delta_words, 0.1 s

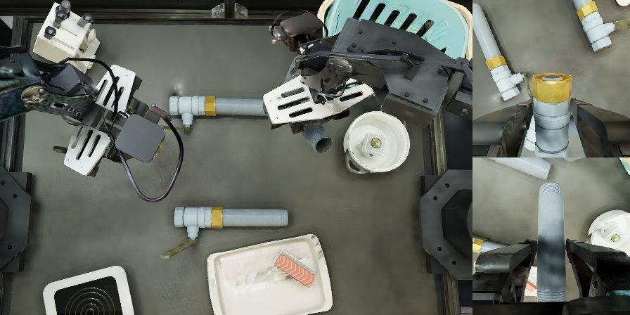R 123 569 142, 2 100 -8, 95 0 32, 33. L -144 580 121, 33 94 -9, -42 6 -91, 37. Camera 734, 2 99 15, 100 -2 0

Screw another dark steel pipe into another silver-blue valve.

R left 12 up 30 away 10 tipnear 5 ccw 7 tipleft 7 close 33 L right 25 up 18 away 20 ccw 5 tipright 4 close 37
